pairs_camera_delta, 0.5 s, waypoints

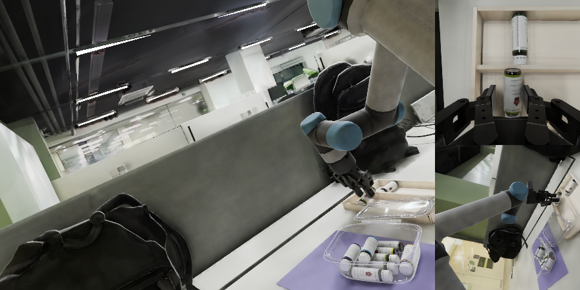R 466 150 943, 63 76 18, 36 -8 -93, 36. Camera 435, -40 -91 -7

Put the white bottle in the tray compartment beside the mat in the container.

position x=+5 y=+4 z=-2 rotation rx=-0.1 ry=+0.3 rz=+0.0 grip=-36
